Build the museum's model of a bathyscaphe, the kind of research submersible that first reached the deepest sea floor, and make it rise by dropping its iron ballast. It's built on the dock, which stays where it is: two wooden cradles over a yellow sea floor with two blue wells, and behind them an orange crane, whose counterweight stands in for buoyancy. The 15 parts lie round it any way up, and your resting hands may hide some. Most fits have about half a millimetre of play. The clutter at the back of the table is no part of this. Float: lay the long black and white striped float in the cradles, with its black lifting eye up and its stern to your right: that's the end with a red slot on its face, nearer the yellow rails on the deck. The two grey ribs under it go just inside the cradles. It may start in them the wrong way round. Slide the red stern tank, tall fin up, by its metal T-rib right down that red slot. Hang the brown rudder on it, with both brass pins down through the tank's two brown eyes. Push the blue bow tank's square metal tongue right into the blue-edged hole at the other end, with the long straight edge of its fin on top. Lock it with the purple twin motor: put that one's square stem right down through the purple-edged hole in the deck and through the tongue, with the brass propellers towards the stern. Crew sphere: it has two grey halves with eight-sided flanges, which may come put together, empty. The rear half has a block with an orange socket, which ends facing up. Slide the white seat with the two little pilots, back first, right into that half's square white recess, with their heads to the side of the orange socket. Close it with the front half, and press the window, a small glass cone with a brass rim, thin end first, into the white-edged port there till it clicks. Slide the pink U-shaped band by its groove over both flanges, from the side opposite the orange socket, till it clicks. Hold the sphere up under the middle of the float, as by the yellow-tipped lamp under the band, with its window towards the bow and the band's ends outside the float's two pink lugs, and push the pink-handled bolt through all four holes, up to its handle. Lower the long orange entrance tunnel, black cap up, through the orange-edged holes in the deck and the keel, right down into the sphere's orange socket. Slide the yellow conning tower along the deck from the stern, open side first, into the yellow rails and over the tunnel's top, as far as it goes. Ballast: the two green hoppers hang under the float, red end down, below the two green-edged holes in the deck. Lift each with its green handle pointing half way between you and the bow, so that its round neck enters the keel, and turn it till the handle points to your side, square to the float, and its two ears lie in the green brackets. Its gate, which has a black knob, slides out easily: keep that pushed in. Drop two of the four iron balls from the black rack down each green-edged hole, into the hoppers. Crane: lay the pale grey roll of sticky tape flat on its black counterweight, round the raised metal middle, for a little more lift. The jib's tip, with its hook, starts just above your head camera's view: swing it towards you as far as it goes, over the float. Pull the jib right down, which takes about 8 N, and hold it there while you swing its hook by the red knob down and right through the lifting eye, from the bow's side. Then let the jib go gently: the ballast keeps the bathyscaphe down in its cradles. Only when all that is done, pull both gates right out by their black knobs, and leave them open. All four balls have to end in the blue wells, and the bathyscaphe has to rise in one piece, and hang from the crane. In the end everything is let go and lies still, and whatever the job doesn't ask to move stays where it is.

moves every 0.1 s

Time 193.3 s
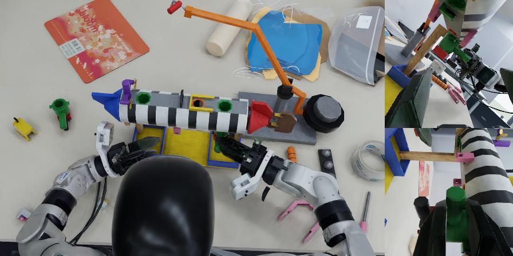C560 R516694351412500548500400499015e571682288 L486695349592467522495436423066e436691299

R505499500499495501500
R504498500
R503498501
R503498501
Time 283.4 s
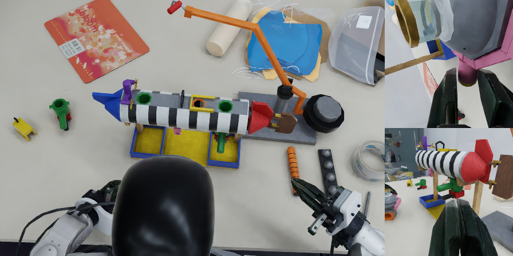C560 R550684325428483567568499573000e572677254 L465715334537554576467584456018e427685259

R524491504501505501500
R521491503501504501500
R519493502501503501500
R516493502
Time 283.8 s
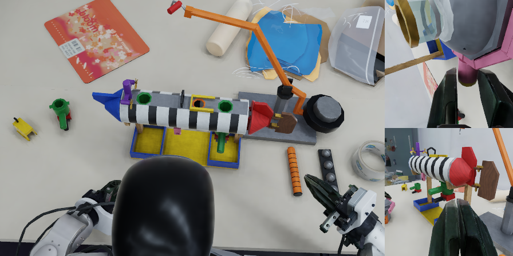C560 R555682326430480569570500571000e572677255 L465715334537554576467584456018e427685259

R514494502501503500500
R513494502501503500500
R513493502501503500500
R514494502501503500500
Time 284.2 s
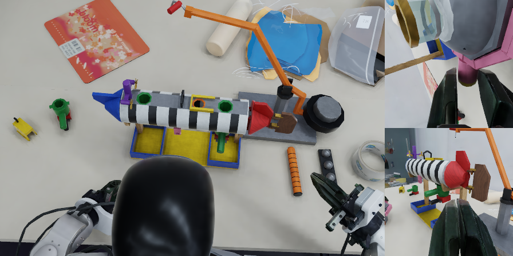C560 R558681326432478570572501570000e572677255 L465715334537554576467584456018e427685259

R511495501
R508496501
R506497500
R506497501
R506497501
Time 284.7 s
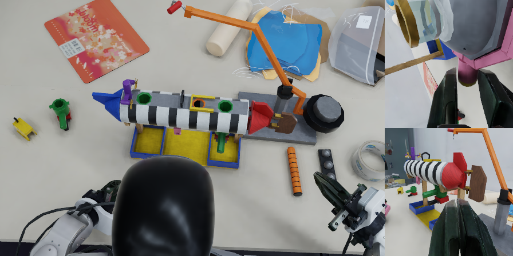C560 R559680326433478570572500569000e573677255 L465715334537554576467584456018e427685259

R506497501
R504498500
R502499500
hold
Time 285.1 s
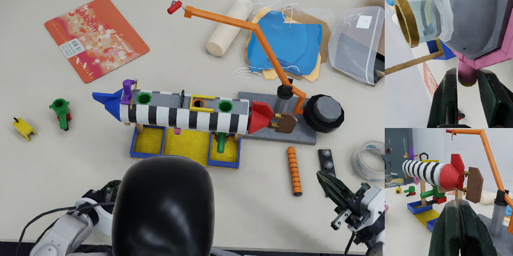C560 R560680326433478571573499569000e573677256 L465715334537554576467584456018e427685259

hold
hold
L499491501498500498490
L498482502497500496490
L499481503494500490490
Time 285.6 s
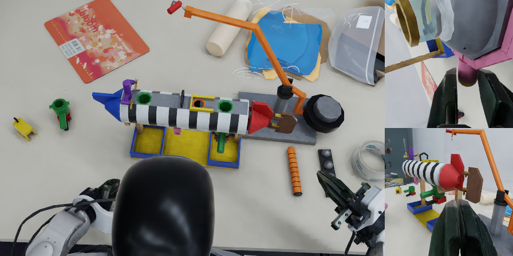C560 R560680326433478571573499569000e573676256 L464713334538556574469583453018e426684259

L500486504492499484490
L499492504490499481490
L498495504489498480490
L498495505489498480490
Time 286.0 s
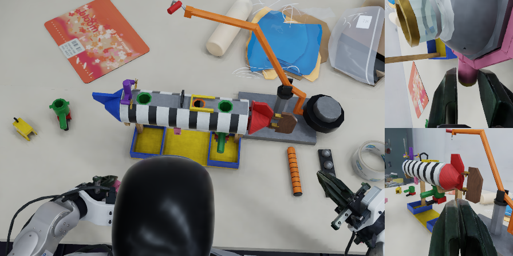C560 R560680326433478571573499569000e573676256 L463711334548557567487580441018e424683261

L499494505490497480490
L500495506491496480490
L503496507491495480490
L506498509491494480490
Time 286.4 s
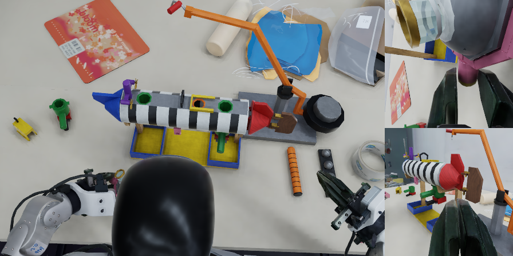C560 R560680326433478571573499569000e573676256 L464710335558553562507573432018e424684264

L509501509491494480490
L512503511492492479490
L515504511493491479490
L521507512495490480490
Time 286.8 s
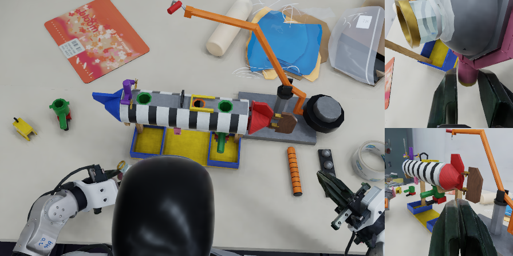C560 R560680326433478571573499569000e573676256 L469712338563545563530561427018e428690266

L526509512496489481490
L532512512496490481490
L535514510496490482490
L525509506498494489490
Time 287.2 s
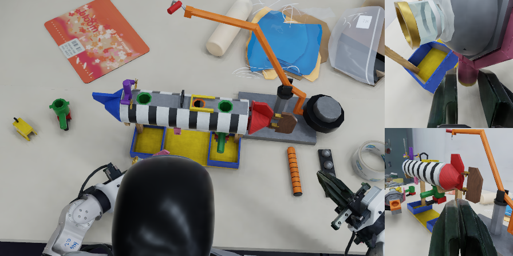C560 R560680326433478571573499569000e573676256 L479717342563535569552547429018e436698267

L524507505496497489490
L527506506493498486490
L529505509490497481490
L527503510489497481490
